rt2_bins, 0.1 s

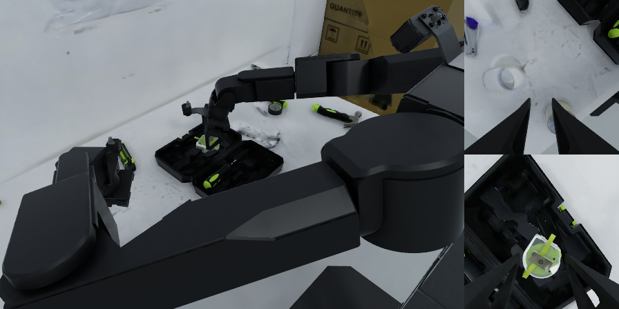R 574 -1 45, 19 28 -94, 82 -58 0, 73. L 478 346 118, 18 -19 -96, -71 -70 0, 34. Camera -56 514 708, 53 -52 -67, -70 -71 0

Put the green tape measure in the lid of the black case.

0 128 128 128 128 128 128 54 128 128 128 128 128 128 166
